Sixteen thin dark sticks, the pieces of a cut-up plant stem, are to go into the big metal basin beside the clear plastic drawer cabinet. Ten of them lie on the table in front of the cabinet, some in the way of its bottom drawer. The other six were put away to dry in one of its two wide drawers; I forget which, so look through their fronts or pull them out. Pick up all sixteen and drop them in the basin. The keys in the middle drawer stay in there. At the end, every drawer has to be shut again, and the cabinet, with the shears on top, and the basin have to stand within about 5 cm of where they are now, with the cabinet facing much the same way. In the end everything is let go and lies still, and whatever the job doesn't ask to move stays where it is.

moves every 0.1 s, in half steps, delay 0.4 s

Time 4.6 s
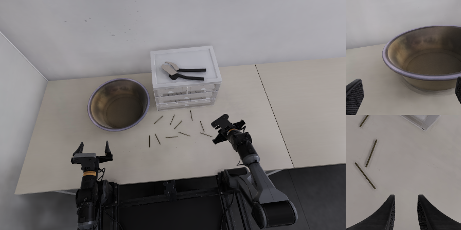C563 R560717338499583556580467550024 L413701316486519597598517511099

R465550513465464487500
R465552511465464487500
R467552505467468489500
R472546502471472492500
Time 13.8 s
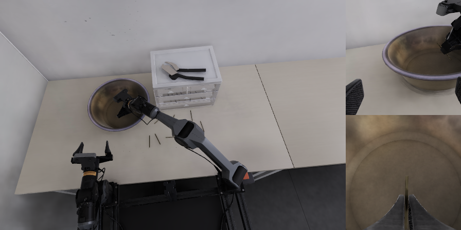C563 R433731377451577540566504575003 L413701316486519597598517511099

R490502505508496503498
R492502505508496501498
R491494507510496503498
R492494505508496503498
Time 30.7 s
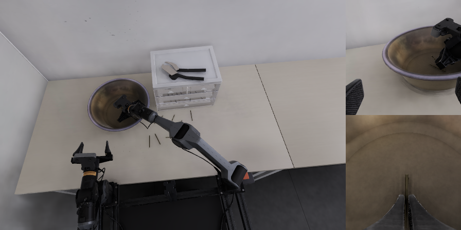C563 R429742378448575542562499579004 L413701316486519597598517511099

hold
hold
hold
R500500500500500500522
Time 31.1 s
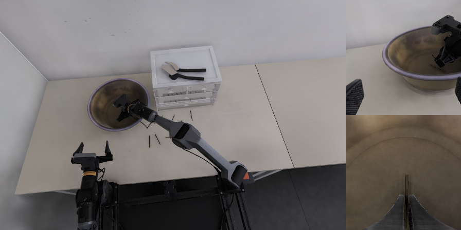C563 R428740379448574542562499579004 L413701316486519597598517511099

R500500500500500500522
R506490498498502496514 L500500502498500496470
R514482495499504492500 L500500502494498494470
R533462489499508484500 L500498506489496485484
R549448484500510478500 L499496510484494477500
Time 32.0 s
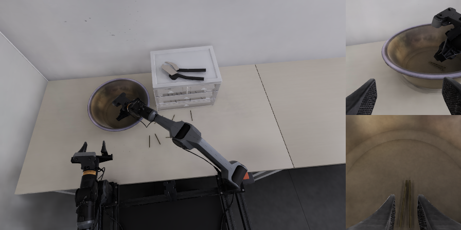C563 R430735378451576543563497578023 L413701317486523596598514511070

R557476486497512482500 L499500510488494479500
R561478487497514484500 L499502512488492479500
R570478483495516484500 L499502516484490477500
R580474478493518481500 L499502518482488473500
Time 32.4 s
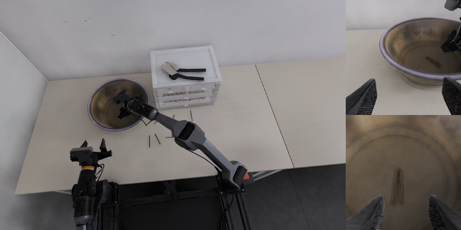C563 R438725375460580545566491574049 L412700319486533593599504514070

R561480485495514486500 L499500514488490479500
R563482487497514486500 L501504514486490479500
R573484484497516486500 L501506518484488479500
R588480481495520486500 L500506522480486476500
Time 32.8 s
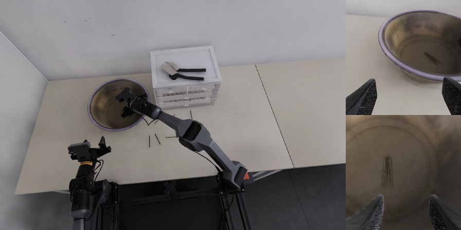C563 R447718372469583546570487570049 L412700321486542589598494518070

R567486487497516490500 L501504516485490485500
R569488489497518492500 L507508519483494485500
R579490488497518492500 L514514521481496484500
R593488485495522490500 L522518526477498480500
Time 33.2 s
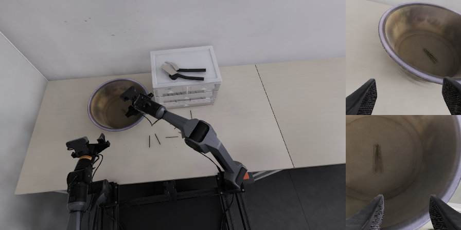C563 R456712369476585547574485566049 L411700324486551585596484525070

R573490494497518492500 L517512517483496485500
R575492494496518494500 L531522512481502490500
R585494491496520494500 L549534510477508490500
R597494488496524494500 L559544511473510490500
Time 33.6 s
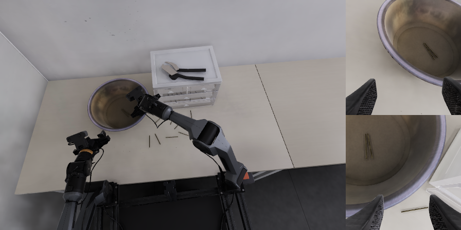C563 R465708365481586547578485561049 L412702328488560579593478530070

R573496494498518494500 L540530507480506494500
R573496494498518496500 L546532508480506496500
R581498490498520496500 L556538508476508498500
R595498485496524496500 L569546509472508498500
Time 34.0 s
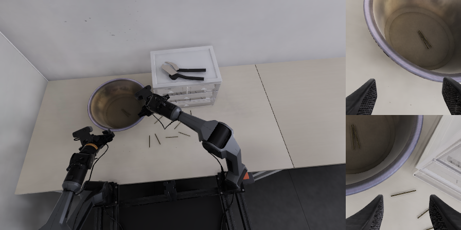C563 R476704362485587547583485554049 L418706330495570571592476530070

R573500494498518496500 L550532508480504500500
R573500492498518496500 L550532506482502503500
R581502488498520496500 L558538506478504504500
R593502485498522498500 L568544507476504504500
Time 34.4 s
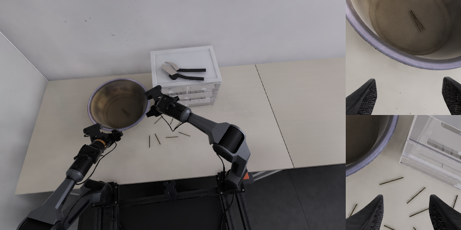C563 R487701360489588547587486547049 L427712332500578562593477528070

R573504492498518498500 L552534506482502505500
R573506492498518498500 L550538502481500507500
R577506490498520498500 L558538504481500509500
R589506485498522500500 L568544505479502510500
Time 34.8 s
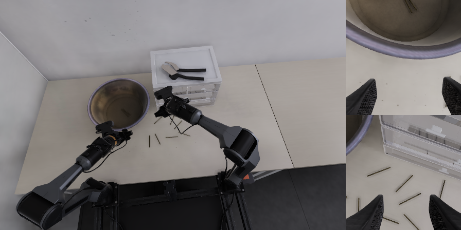C563 R498700357492588547591487539049 L436718334502585552594482527070

R571506489500518500500 L550534504483500509500
R571508489500518500500 L550534502483500509500
R575510488498520500500 L556540502481500509500
R587510485498522500500 L568546501477500508500
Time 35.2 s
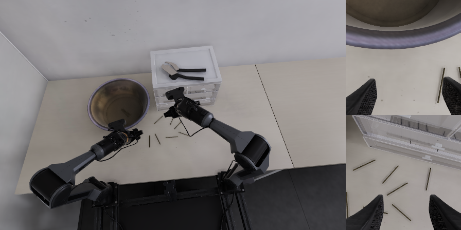C563 R509699354495588547594489531049 L446725335500591542595488527070

R569510487498518500500 L552536498481500507500
R569512485498518500500 L548534498483500507500
R576514482498520502500 L552538496481502509500
R590514479496522502500 L560542499479502508500
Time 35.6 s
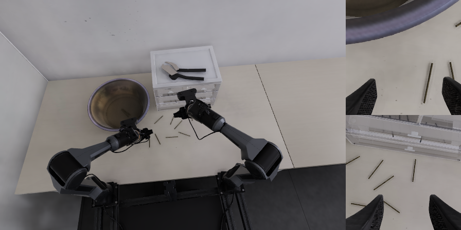C563 R521698352498588548597490522049 L457731337497594534596494526070

R565512485496516500500 L542530495483502507500
R565512485496514498500 L521516494490502505500
R574514482498516498500 L503506492494500504500
R588516477498520500500 L499504492
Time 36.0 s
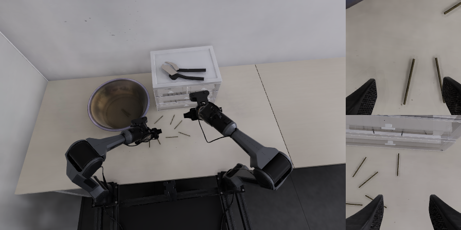C563 R532698349501587549599492512049 L466738338494596526597499526070

R564516483496514500500 L498504494
R564516483496514500500 L498504494
R572516482498516498500 L498502494
R586518479498520498500
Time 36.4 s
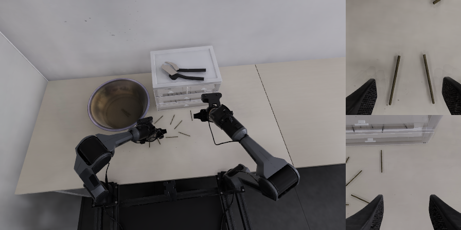C563 R544698347504587549600494503049 L470740338493597521597501525070

R562516483498514498500
R562516483498514500500
R568516481498514500500
R574518480498516500500
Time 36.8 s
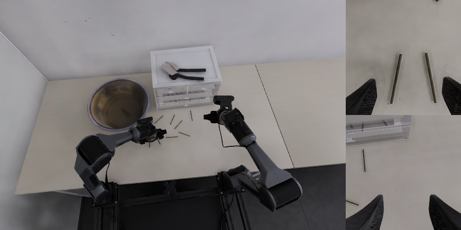C563 R555699344508587549600495494049 L470741338492598520597503525070

R560516483496512498500
R549516484496510500500
R543514485498510500500
R537516487498508500500
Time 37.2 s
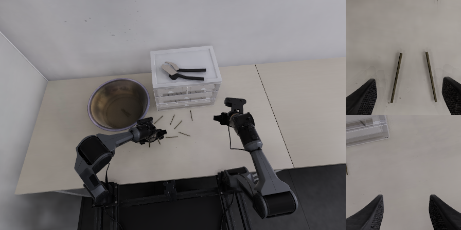C563 R566700341512586549599495485049 L470741337492598520597503525070

R531514488498508500500
R525514490496506500500
R521512492496506500500
R521512492
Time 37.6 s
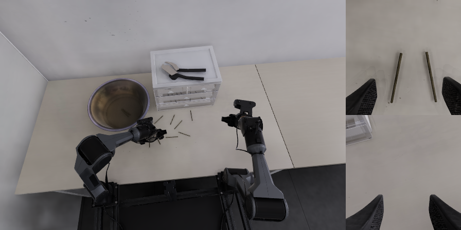C563 R574701339515586549598495479049 L470741337492598520597503525070

R521514492498504502500
R519514491498504502500
R513514493
R508512495
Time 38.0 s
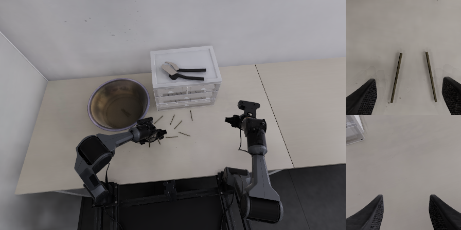C563 R578701338517586549597495476049 L470741337492598520597503525070

R504510494
R504510494
R502510494
R502512494
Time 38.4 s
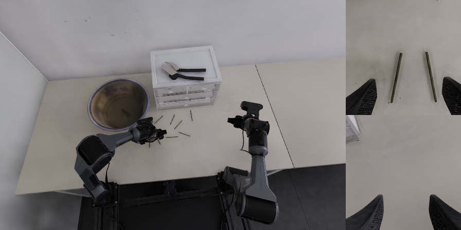C563 R580702338517585549597495475049 L470741337492598520597503525070

R502510496
R502508498
R500504498
R500504500
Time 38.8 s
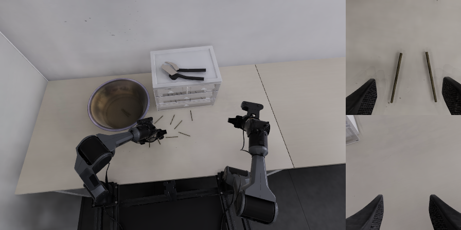C563 R580702338517585549597495475049 L470741337492598520597503525070

R500504500
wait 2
L504512504
L506522506
L509530509502502500500
L511530511
L511524513
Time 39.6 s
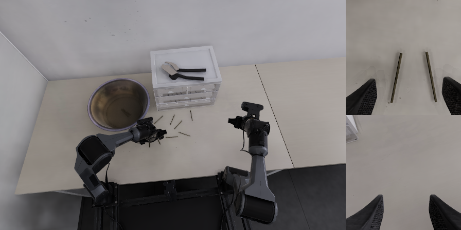C563 R581702337517586549596495474050 L470741337492598520597503525070

L509518511
L507514509
L505512508
L504510506
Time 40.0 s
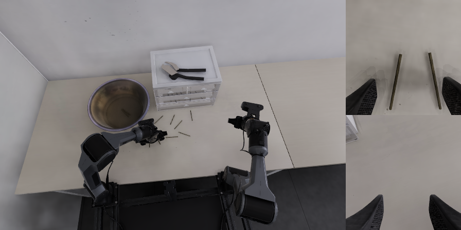C563 R581702337517586549596495474050 L470746337490598518597505524070

L504510504
L502510504
L502510504
L502510502
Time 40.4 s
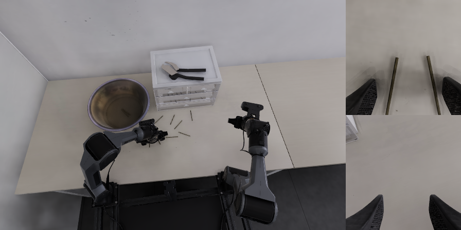C563 R581702337517586549596495474050 L471747338490598519597505524070

L502510502
L500510502500500498460
L498508500500500500460
L492508495498500502460
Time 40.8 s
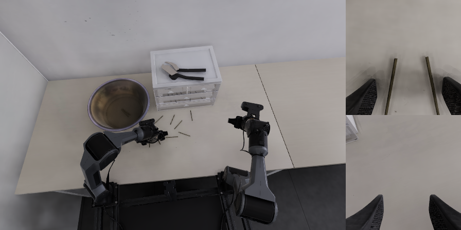C563 R581702337517586549596495474050 L471747338491598520597504524070

L500500500500500500464
L500500500500500500477
L496502498498500502493
L494502498498498502493
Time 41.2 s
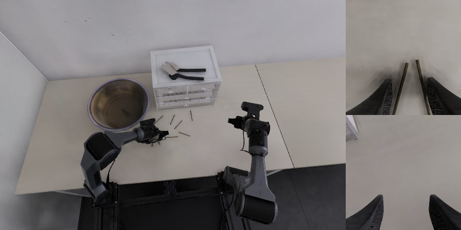C563 R581702337517586549596495474050 L473747339493597521597502524030

L490494495498498504493
L487484491496498504494
L478452496496506506494
L472418502496516506494
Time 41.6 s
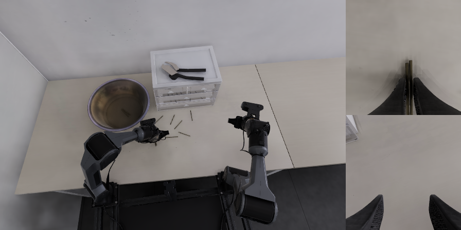C563 R581702337517586549596495474050 L473747340494597522597501523007

L469380518498528504494
L470358530502536500494
L465354539502542500494
L457358543500544500494
L448388546498542500494
L444414546494538500494
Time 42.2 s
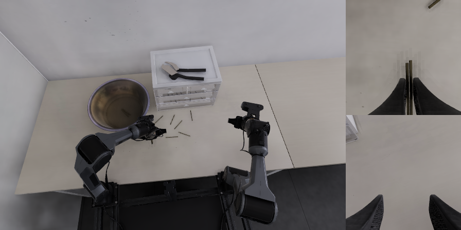C563 R581702337517586549596495474050 L469737341493598521599505514007

L442434546494534500494
L464452529496524500494
L461476531494522500494
L455494537490522499494
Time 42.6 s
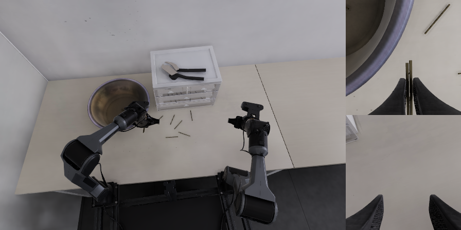C563 R581702337517586549596495474050 L462718349497598521599505491007

L442500548488526497494
L457496535492520497494
L463508531492520495494
L463522531490522493494
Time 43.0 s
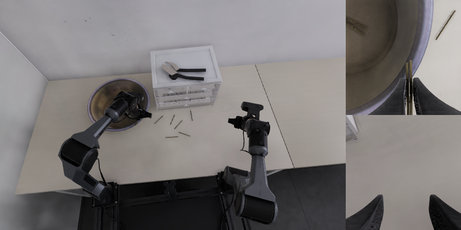C563 R581702337517586549596495474050 L455713356499598518597505477007

L459532539490526493494
L468520528494520494494
L476524526494520494494
L478534526497520492494
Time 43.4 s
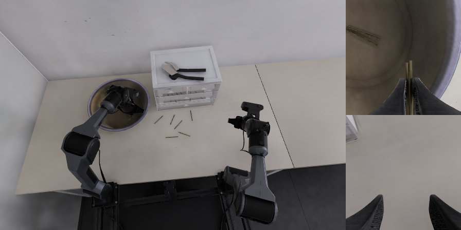C563 R581702337517586549596495474050 L447717363501599512594503467007

L480540529497522490494
L480532527499518490494
L488522525501514492494
L492514523503512492494
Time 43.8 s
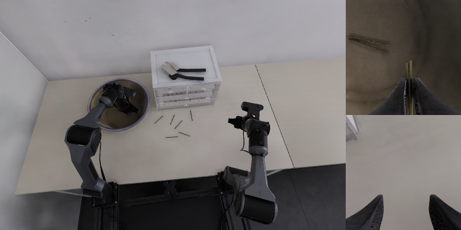C563 R581702337517586549596495474050 L441725367504600506590499456007

L496512522505510492494
L496508520505510492494
L497502518505508492494
L499498516504506494494
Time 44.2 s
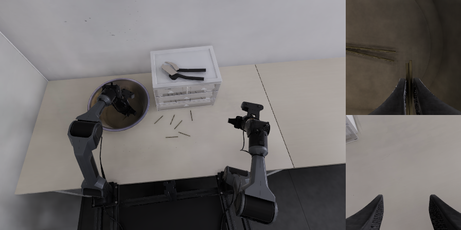C563 R581702337517586549596495474050 L437734370508600500585493449007

L499496516504506494494
L499496516504506494494
L499496516504506494494
L499492516504504494494
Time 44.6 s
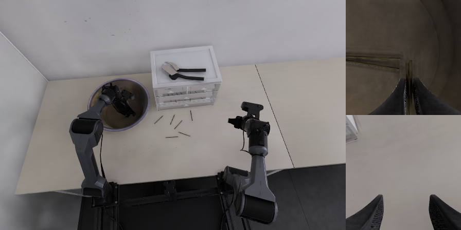C563 R581702337517586549596495474050 L436739371510599499583491445007

L501486514506502496494
L503482510506500496494
L503480510506500496494
L503480508504500496494
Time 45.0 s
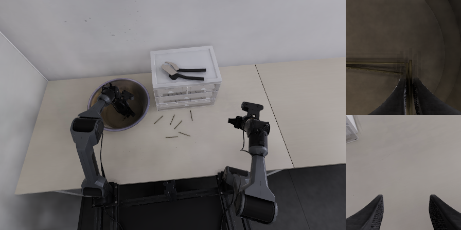C563 R581702337517586549596495474050 L435741372511599498581490442007

L504480506
L504480506
L502484504
L502486504
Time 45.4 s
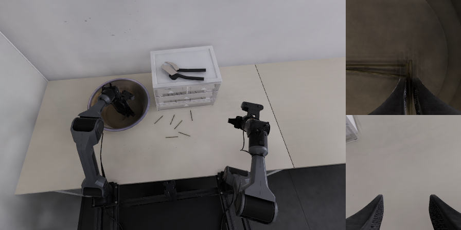C563 R581702337517586549596495474050 L435742373512599499581490442007

L500492502
hold
hold
hold
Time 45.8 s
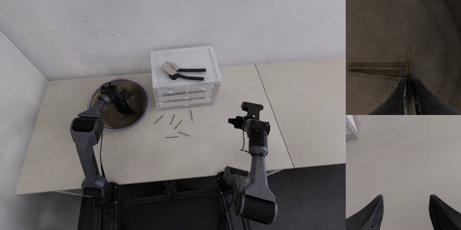C563 R581702337517586549596495474050 L435740374513599501581490442007

hold
L500500498500500500522
L500498498500500500522
L506488494500504500515
L513480491502508500500
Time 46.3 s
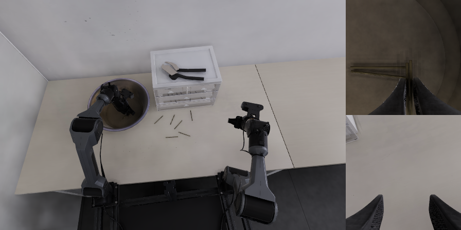C563 R581702337517586549596495474050 L435739374513599502581490442007

L529450482508518501500
L546426475512526501500
L565408463514536503494
L574400456516540505494
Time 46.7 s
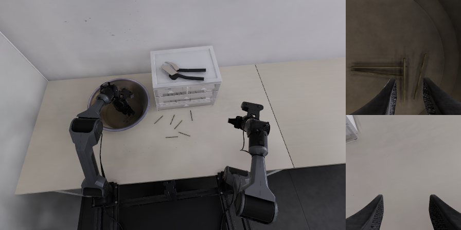C563 R581702337517586549596495474050 L435738374513599502581491441028

L585410444515544507500
L593424439515546509500
L591462441509540511500
L582492446505534510500
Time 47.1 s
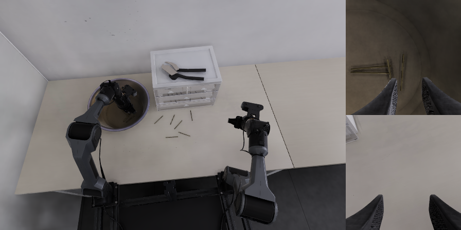C563 R581702337517586549596495474050 L443724371514599509572496430024

L574512450501528510500
L549516464499520508500
L547526468499516508500
L553536468499516510500
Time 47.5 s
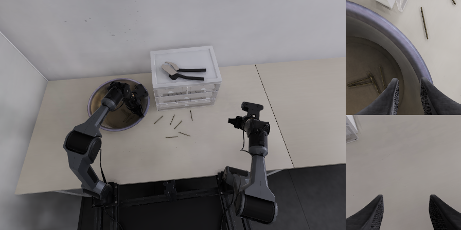C563 R581702337517586549596495474050 L459712362514598514552505415023

L561546465499520510500
L550544474497516508500
L546554475495514508500
L548562474495516510500
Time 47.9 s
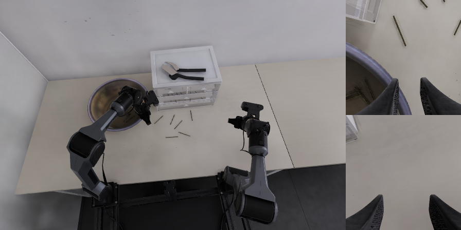C563 R581702337517586549596495474050 L468713355512599512540506409023

L554570470495518510500
L544558475497514510500
L542560477495514510500
L544566477495516510500
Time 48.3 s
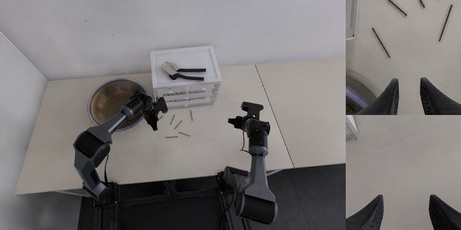C563 R581702337517586549596495474050 L477719350510599509530506405023

L548570478495516510500
L541558483497514508500
L535550487500514506500
L531542492500512504500
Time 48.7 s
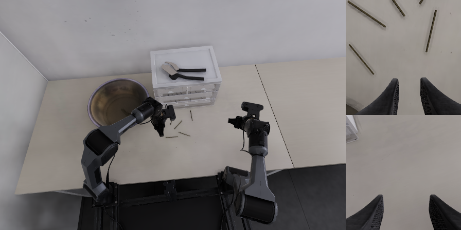C563 R581702337517586549596495474050 L484727344506600505521504402023

L527538494500510504500
L523534494500508504500
L518530495500508504500
L518528497500508502500
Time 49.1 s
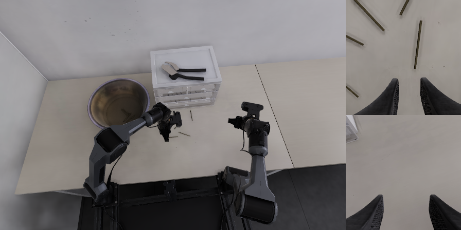C563 R581702337517586549596495474050 L490736341502600501513501401023

L516526497500508502500
L514524497502508502500
L514524495502506502500
L514522497502506502500
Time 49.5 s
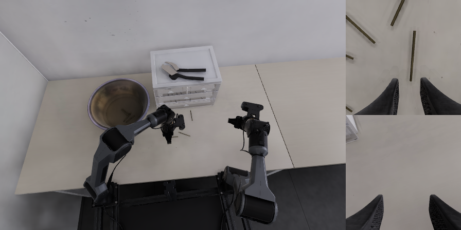C563 R581702337517586549596495474050 L493740339501600500510499401023

L510518499
L508514503
L506512502
L506512502
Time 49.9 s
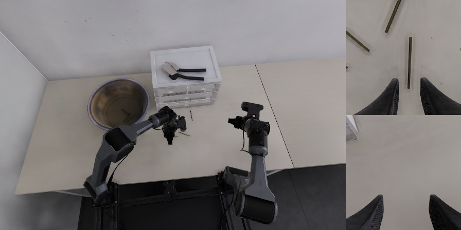C563 R581702337517586549596495474050 L495742338500600499507499400023

L504512500
L504512500
L504510500
L502506500
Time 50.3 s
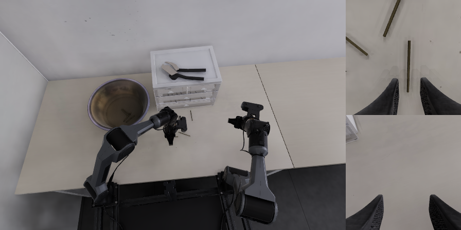C563 R581702337517586549596495474050 L495742338500600499507499400023

hold
hold
hold
L500512500500502500500
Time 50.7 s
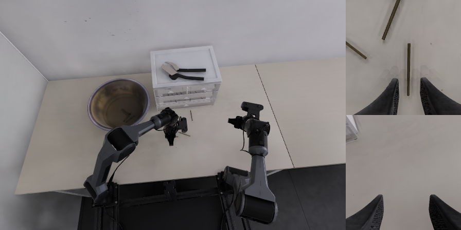C563 R581702337517586549596495474050 L496744338499600499506499400023

L500524500498504500500
L498526500
L496522498
L494516498
L494514496
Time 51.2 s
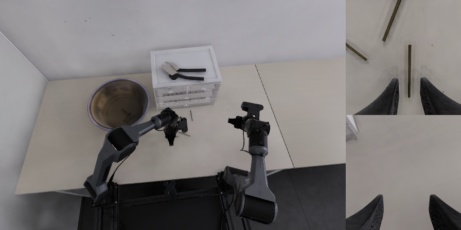C563 R581702337517586549596495474050 L496745338500600500505500400023

L494514496
L492514495
L492510495498500502478
L492510495498500502478
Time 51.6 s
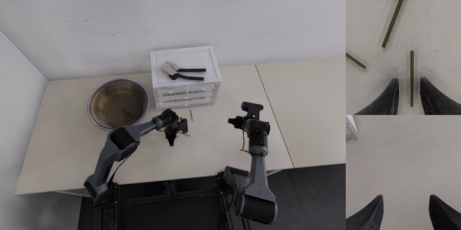C563 R581702337517586549596495474050 L497747339500600500504500400023

L492510495498500502492
L492510495
L490510495
L492510495
